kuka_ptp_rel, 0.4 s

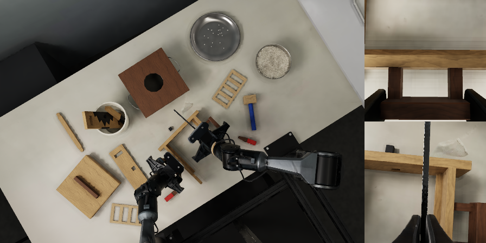R joints 54 92 -57 -24 40 51, 266 -50 126, 45 10 -89, 29 -96 4, 4. L joints -19 89 -39 -39 33 80, 225 102 60, 11 -41 -90, -97 -25 0, 64. Camera 247 52 1331, 8 -5 -100, -52 -86 0

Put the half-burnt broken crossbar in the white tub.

R: PTP_REL {A1 -6.89, A2 4.32, A3 -5.84, A4 2.63, A5 0.20, A6 -7.38}
R: GRIP(0.0)
L: PTP_REL {A1 0.37, A2 0.69, A3 -0.77, A4 -0.12, A5 0.85, A6 2.93}
L: GRIP(53.2)
